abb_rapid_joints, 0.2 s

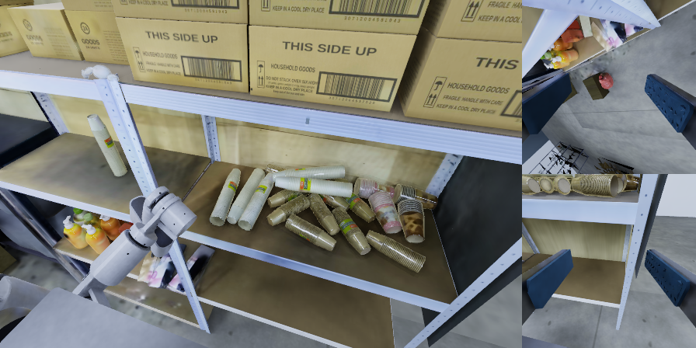R joints -138 65 83 -107 32 -20 -17, 303 -333 -29, 95 17 -27, 17 -98 0, 77. L joints -103 -88 119 -108 24 124 11, 395 510 16, 10 47 -88, -40 -79 -47, 76. Torso joints 408. Base. Head 17 39. Camera 56 15 684, 74 24 -63, 31 -95 0
T_ROB_R: MoveAbsJ [-137.7,64.8,82.5,-106.7,32.2,-19.7,-16.5], vmax, fine, tool0;
T_ROB_R: g_MoveTo 76.7;
T_ROB_L: MoveAbsJ [-103.1,-87.6,118.7,-108.3,23.6,124.1,10.7], vmax, fine, tool0;
T_ROB_L: g_MoveTo 76.3;
Set_torso [408.5];
Set_base [0.0,0.0,0.0];
Set_head [17.2,39.0];

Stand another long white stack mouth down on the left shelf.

T_ROB_R: g_MoveTo 76.4;
T_ROB_L: MoveAbsJ [-105.7,-95.2,116.2,-107.7,25.8,125.0,7.1], vmax, fine, tool0;
T_ROB_L: g_MoveTo 75.9;
Set_head [17.0,39.0];
